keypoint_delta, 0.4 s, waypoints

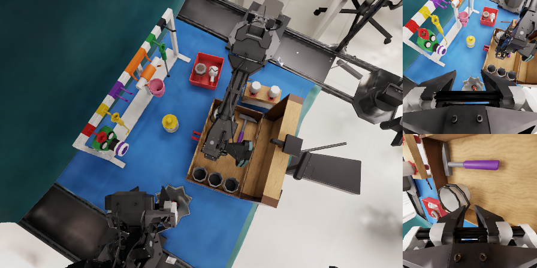R 67 827 224, 17 85 49, -27 52 -81, 20. L -128 609 11, 0 71 71, 100 -1 2, 59. Camera 891, 0 97 25, 100 0 0

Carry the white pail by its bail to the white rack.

R502514508501499502501500502 L500500500505500500496501500
